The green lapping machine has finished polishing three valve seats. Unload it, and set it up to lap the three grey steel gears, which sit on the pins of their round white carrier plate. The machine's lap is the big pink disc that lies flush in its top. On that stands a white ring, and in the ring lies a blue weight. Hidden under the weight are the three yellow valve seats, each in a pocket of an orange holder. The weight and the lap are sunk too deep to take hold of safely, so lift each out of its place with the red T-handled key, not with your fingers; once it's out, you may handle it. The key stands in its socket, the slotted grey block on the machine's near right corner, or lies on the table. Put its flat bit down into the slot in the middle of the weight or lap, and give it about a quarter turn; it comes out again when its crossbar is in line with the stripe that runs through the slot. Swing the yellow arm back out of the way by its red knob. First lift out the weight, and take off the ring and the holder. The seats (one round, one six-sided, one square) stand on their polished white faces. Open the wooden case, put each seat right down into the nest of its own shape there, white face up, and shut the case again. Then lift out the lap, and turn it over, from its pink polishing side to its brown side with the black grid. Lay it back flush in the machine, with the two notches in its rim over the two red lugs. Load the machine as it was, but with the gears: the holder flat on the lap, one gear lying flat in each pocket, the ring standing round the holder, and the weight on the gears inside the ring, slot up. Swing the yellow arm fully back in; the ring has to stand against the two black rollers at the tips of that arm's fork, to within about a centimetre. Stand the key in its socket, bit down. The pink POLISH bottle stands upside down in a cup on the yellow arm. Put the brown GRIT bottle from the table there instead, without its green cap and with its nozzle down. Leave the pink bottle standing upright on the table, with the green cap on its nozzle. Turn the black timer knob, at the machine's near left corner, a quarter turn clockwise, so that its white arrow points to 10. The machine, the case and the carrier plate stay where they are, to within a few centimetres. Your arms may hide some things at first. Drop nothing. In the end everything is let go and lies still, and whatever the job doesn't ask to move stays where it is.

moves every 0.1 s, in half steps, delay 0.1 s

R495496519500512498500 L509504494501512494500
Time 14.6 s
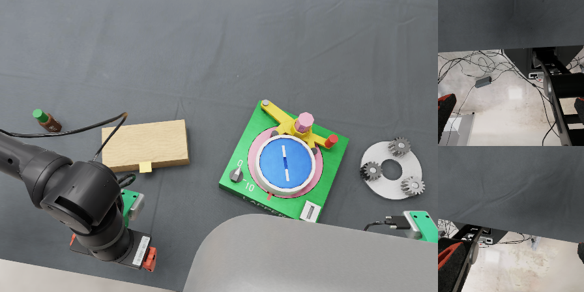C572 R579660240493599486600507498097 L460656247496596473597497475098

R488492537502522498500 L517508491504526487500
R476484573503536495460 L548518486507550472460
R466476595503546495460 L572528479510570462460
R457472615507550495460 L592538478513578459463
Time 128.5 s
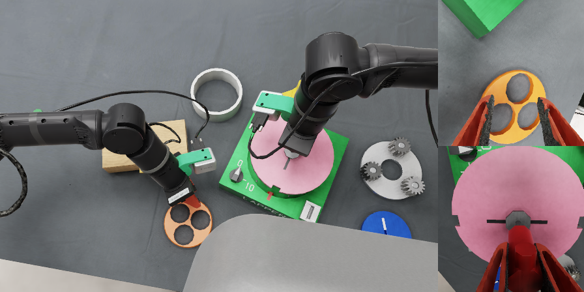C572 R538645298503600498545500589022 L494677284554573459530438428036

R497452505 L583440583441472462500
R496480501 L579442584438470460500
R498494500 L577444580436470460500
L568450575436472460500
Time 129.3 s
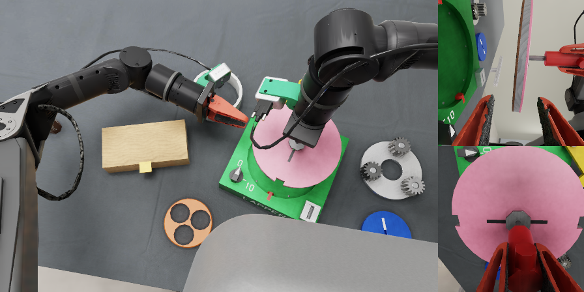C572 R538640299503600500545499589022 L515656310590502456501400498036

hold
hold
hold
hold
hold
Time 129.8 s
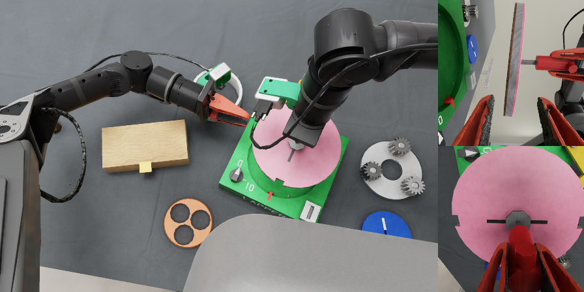C572 R538641299503600500545499589022 L515656311590501456501400500036

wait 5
L516500489
L533500478
L549498467
L559498465
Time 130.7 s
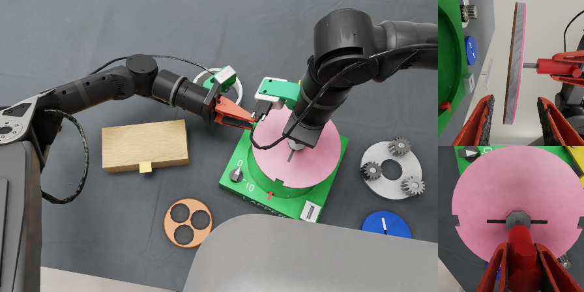C572 R538641299503600500545499589022 L520656308590500457500400500036

L559498467
L556500470
L539502479
L524502488
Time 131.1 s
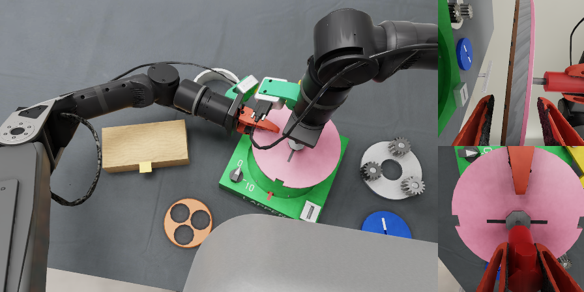C572 R538641299503600500545499589022 L530656303590500457500400500036

L511502496500500500465
L504500497502500500465
L502502498502500500479
L500500500500500500490
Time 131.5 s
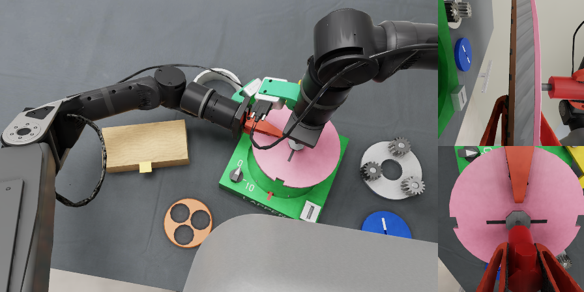C572 R538641299503600500545499589022 L531656302590500456500400500012

L500500500500500500490
L500500500500500500490
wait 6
R502504498
R504508497500504500490
R504506499500530500490
R504504501500556500490
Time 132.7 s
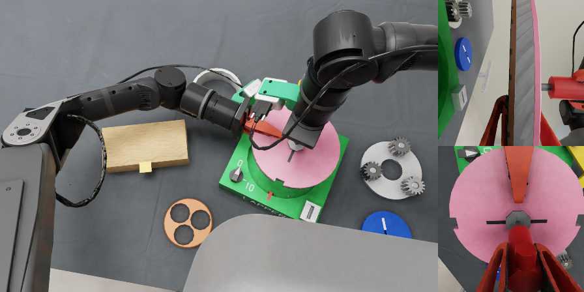C572 R538641298503600499553499585022 L531657302590500456500400500012

R502502502500582500490
R502502500500600500490
R504502501500604500490
R504502499498606502490
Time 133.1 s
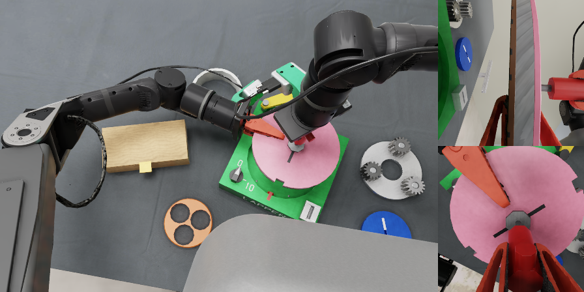C572 R537641298503600499595498531022 L531657302590500457500400500012

R504502499498604502490
R504502499500598502490
R502500502500570500490
R502496502498544500490
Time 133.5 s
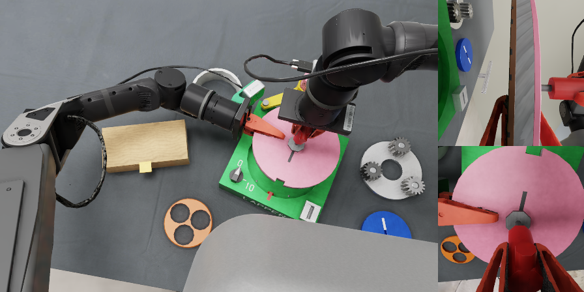C572 R537641298501600498593499464022 L531657302590500457500400501012

R502494502500522500490
R502492502
R503494504
R503494504
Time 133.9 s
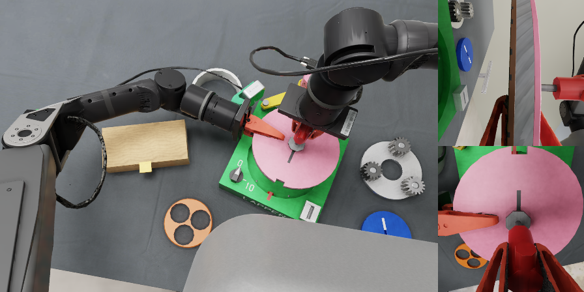C572 R537640298500600498590499456022 L531657302590500457500400501012

hold
hold
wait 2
R504486501
R505472503
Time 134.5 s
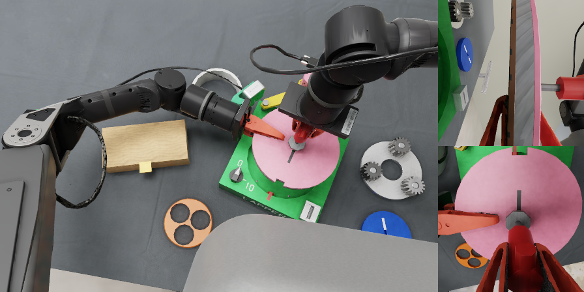C572 R537639298500600497590499456022 L531657302590500457500400501012

R526442498
R545418490
R562402483 L500498502485500509490
R568398480 L501496504470500515490
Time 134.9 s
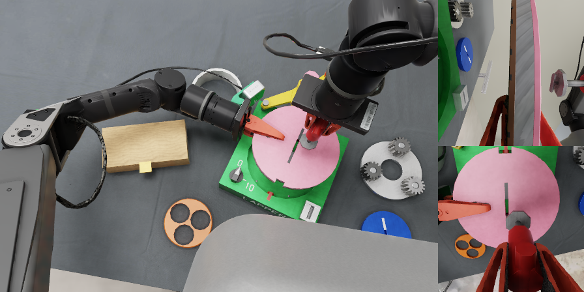C572 R545624294500600496590498456022 L531657302590500457504400509012

R552426483 L501496504442500528490
R533456490 L500498500416500541490
R515482495 L502498500406500545490
R508496497 L502500500405500547490
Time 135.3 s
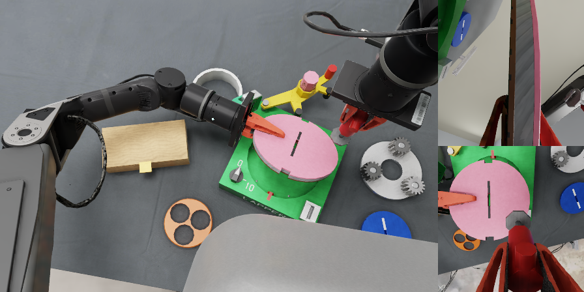C572 R550616292500600498589499455022 L531657302590500457528423557012

R504500499 L500500498405500547490
L498500498405500547490
L498502498405500547490
L496504499405500547490
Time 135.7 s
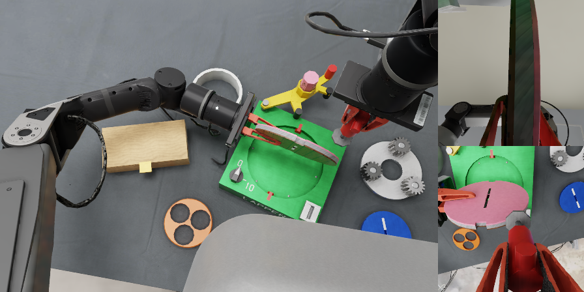C572 R550616292500600498589499455022 L531656302590501457543495590012

L496504499403500547490
L498504498403500547490
L498504498405500547490
L498504498405500547490
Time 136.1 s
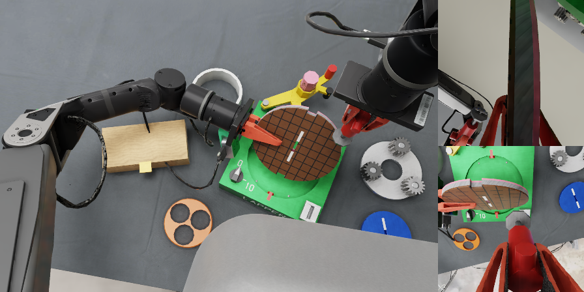C572 R550616292500600498589499455022 L531656303590500456531570564012

R485514505 L497502496407500547490
R468528512 L499502496410500544490
R443556522 L498502498434500532490
R421580526 L496504501459498521490
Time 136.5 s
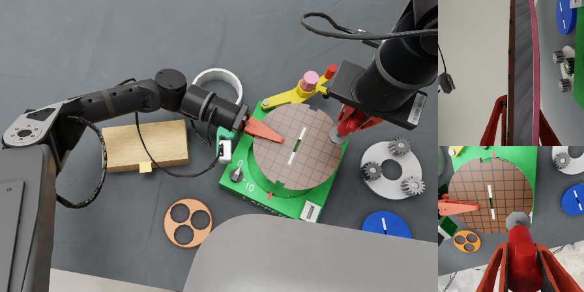C572 R546620295500600500589500454022 L532656302590500456504600509012

R430590516 L496502501479498510490
R446590507494496501490
R476564500
R495540497
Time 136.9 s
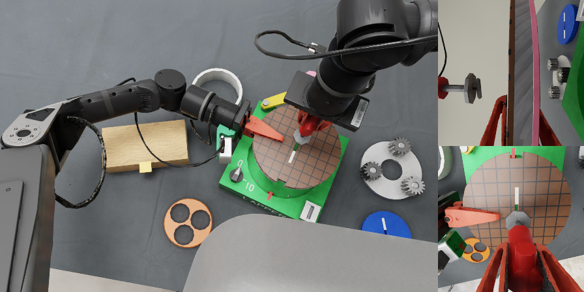C572 R537635298500600498589499455022 L532656302590500456500600501012

R502520500
R500510502
R500506502
R500504502
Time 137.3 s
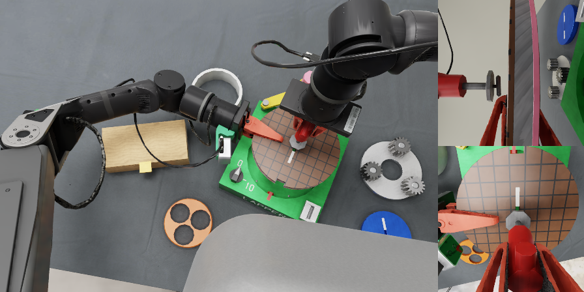C572 R537637298500600497589499455022 L531657302590500456500600500012

R500504502
R500504502
R500502502
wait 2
R500504500
R500504500
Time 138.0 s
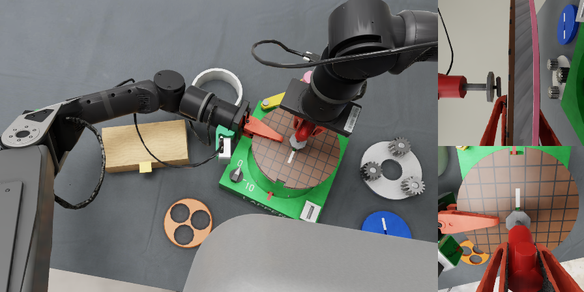C572 R537637298500600498589499455022 L531657302590500456500600500012

R500506498
R500504500
R500504500
R500504500
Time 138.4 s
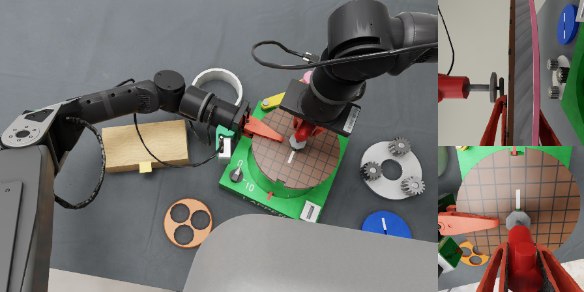C572 R537638298500600498589499455022 L531657302590500457500600500012

hold
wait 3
R502502498
R501502496
R501502496
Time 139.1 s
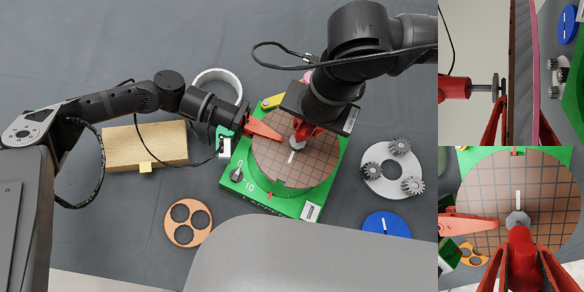C572 R537639298500600498589499455022 L531657302590500457500600500012

hold
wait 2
R497502496
R495504497
R496506499
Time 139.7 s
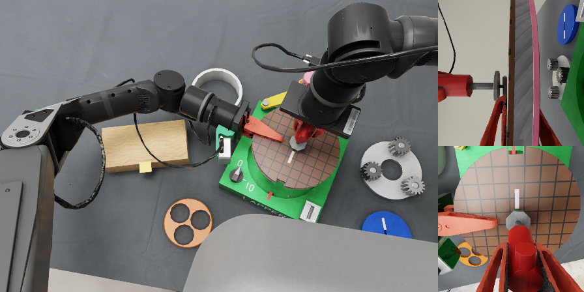C572 R537639298500600498589499455022 L531657302590500457500600500012

R496508499
R498508498
R498508498
R498506498
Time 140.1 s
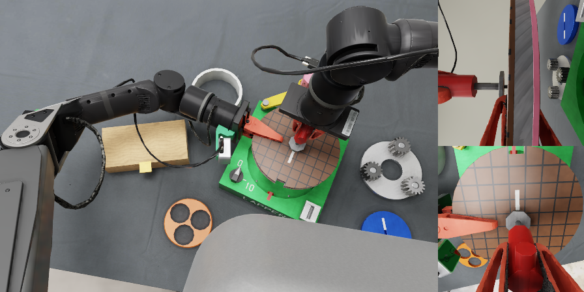C572 R537640298500600498589499455022 L531657302590500457500600500012

R498504498
hold
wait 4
R498504500
R502504500
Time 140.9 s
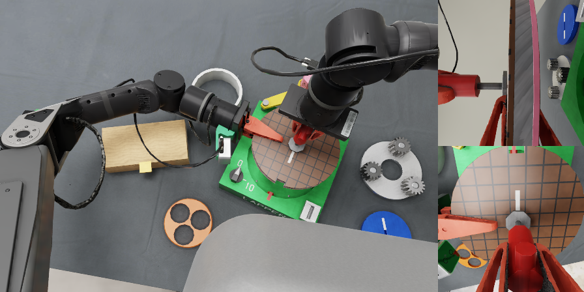C572 R537641298500600498589499455022 L531657302590500457500600500012

R504506499
R504504501
R502504500
R500504502500488500490
